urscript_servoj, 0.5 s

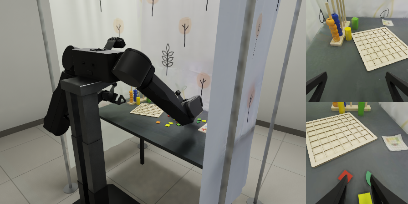R joints -46 13 31 -46 -12 65 12, 555 -38 57, 22 83 -51, 97 -22 5, 38. L joints -20 -11 10 126 15 -2 -44, 332 275 113, 89 0 -45, 0 -100 0, 99. Camera -559 -776 589, 72 60 -34, 64 -77 0
servoj([-0.7980, 0.2333, 0.5339, -0.8029, -0.2180, 1.1261, 0.2161]) # right
rq_move(159) # right
servoj([-0.3539, -0.1877, 0.1751, 2.1994, 0.2561, -0.0263, -0.7613]) # left
rq_move(2) # left

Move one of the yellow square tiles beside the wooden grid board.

servoj([-1.0337, 0.1397, 0.7710, -0.4282, 0.0404, 1.2464, -0.1217]) # right
rq_move(3) # left
